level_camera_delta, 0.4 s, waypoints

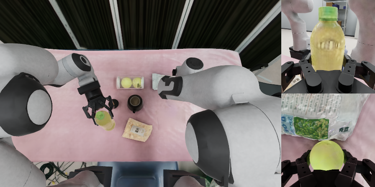R 215 843 339, 0 100 -1, 100 0 1, 63. L -163 685 152, 43 14 -89, -90 0 -43, 60. Camera 873, 0 93 38, 100 0 0

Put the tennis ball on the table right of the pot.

R499489499500500500459 L500500500500500500461
